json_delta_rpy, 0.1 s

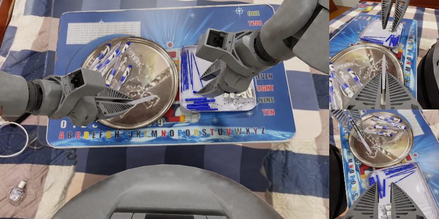R 543 -78 66, 8 34 -94, 97 -23 0, 33. L 497 113 48, 22 -60 -77, -94 -34 -1, 8. Camera 268 0 729, 30 3 -95, 3 -100 -2

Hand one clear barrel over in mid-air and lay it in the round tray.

{"right": {"position": {"x": 0.2, "y": 0.4, "z": 0.7}}, "left": {"position": {"x": -0.2, "y": 0.2, "z": -4.9}, "grip": 0.00}}
